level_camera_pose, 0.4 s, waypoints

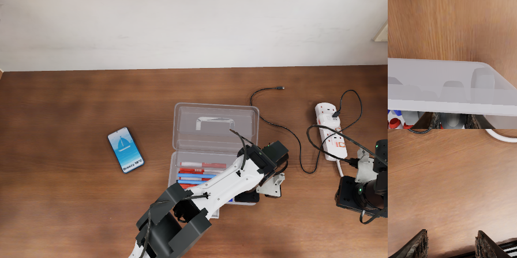R 365 701 154, 5 99 14, 95 0 -31, 38. L 129 837 213, -1 100 3, -6 3 -100, 19. Camera 878, -2 89 45, 100 2 0
R591675289505599514595500469038 L532709303499600503494503400019

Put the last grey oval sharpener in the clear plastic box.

R591675288505599514595500469038 L532709303499600503494503400031
